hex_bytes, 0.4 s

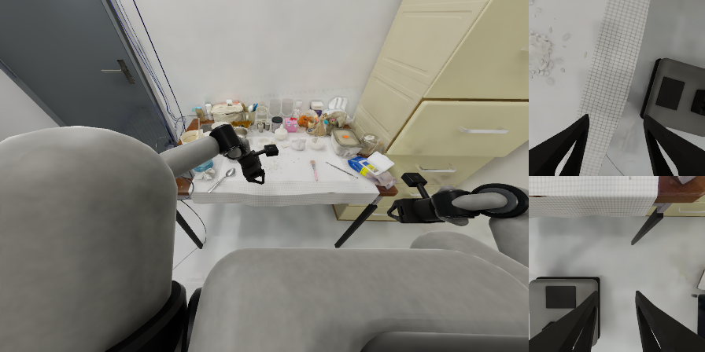R 436 452 269, 0 90 43, 100 0 0, 39. L -15 443 426, 40 91 11, 26 0 -97, 58. Base. Camera 542, 0 72 69, 100 0 0

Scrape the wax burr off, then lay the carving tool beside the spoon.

80080080080080080091380080080080080080055F90482B800
